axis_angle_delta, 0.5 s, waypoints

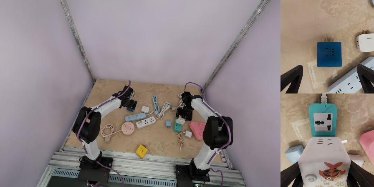R 340 -268 87, -3 -2 -100, -25 -97 2, 57. L 419 150 114, 48 -13 -86, -28 -96 -1, 87. Camera -90 42 871, 64 3 -77, 9 -100 3

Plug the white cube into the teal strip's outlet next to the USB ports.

right position: -0.1 -0.1 -2.5; rotation: 0.09 -1.00 0.00 1.4; gripper: 1.6
left position: 0.0 0.0 0.0; gripper: 8.8
